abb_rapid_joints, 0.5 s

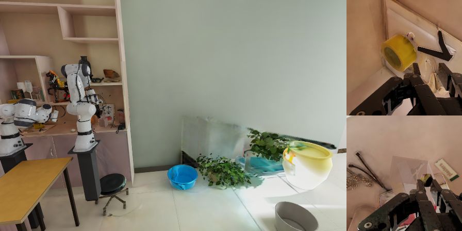R joints -18 -6 21 -156 -14 164 33, 459 -291 132, 23 -8 -97, 34 94 0, 16. L joints 46 -80 -115 -163 -84 155 -99, 400 276 113, 55 54 -64, -72 -7 -69, 32. Camera -1484 -930 711, 95 -12 -29, -12 -99 0
T_ROB_R: MoveAbsJ [-18.3,-5.7,20.7,-155.8,-13.7,163.5,32.8], vmax, fine, tool0;
T_ROB_R: g_MoveTo 16.2;
T_ROB_L: MoveAbsJ [46.2,-79.5,-115.1,-162.6,-84.2,154.9,-99.2], vmax, fine, tool0;
T_ROB_L: g_MoveTo 31.9;

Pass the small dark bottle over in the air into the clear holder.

T_ROB_R: MoveAbsJ [-20.3,1.2,19.7,-146.5,-12.7,155.8,35.2], vmax, fine, tool0;
T_ROB_R: g_MoveTo 0.0;
T_ROB_L: MoveAbsJ [63.1,-82.3,-116.8,-158.4,-120.0,154.0,-71.2], vmax, fine, tool0;
T_ROB_L: g_MoveTo 25.6;
